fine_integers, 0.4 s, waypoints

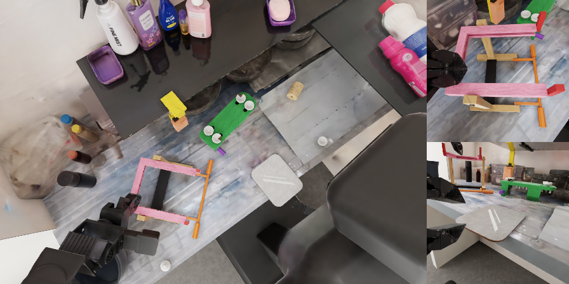R -4 -77 43, 81 43 -40, -29 -31 -91, 37. L 317 350 191, 29 -30 -91, -63 66 -42, 0. Camera 188 155 950, 18 -12 -98, -56 -83 0
-409,-7710,4294,-18448,9436,-7688,3719,31742,34965,19082,-10851,27069,-5962,0

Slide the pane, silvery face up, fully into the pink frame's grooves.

-1961,-7587,309,-16949,8757,-7129,3719,31739,34962,19081,-10850,27069,-5964,0
